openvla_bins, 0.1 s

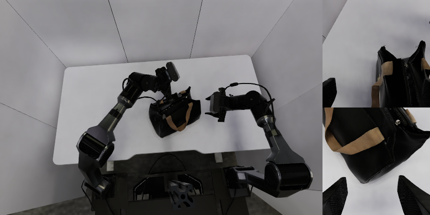R 214 -6 830, -55 9 83, 8 -99 15, 60. L 56 -97 808, 59 -3 81, 37 90 -23, 100. Camera 991, -1 -36 -93

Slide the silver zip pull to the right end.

128 128 128 128 127 128 152 128 128 128 128 128 128 254
